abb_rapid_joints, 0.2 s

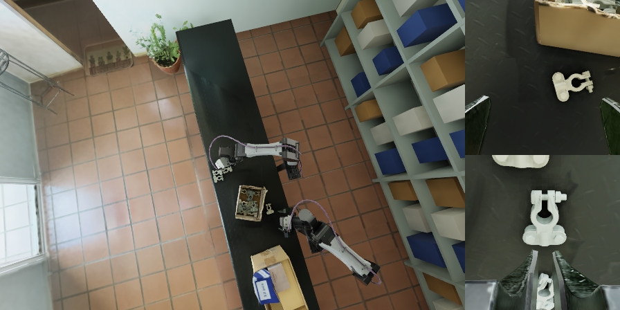R joints -18 106 80 -52 -9 -35, 346 -335 83, 24 8 -97, 31 -95 0, 11. L joints -58 52 43 -36 -35 -29, 201 66 181, 80 -20 -57, -24 -97 -1, 87. Camera 411 -145 1331, -4 -17 -98, -97 25 0
T_ROB_R: MoveAbsJ [-18.2,106.1,79.7,-51.7,-8.7,-34.7], vmax, fine, tool0;
T_ROB_R: g_MoveTo 11.0;
T_ROB_L: MoveAbsJ [-58.0,51.6,43.4,-35.9,-34.7,-28.5], vmax, fine, tool0;
T_ROB_L: g_MoveTo 87.0;

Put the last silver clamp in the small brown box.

T_ROB_R: MoveAbsJ [-18.3,107.8,74.8,-45.5,-8.7,-34.9], vmax, fine, tool0;
T_ROB_R: g_MoveTo 50.7;
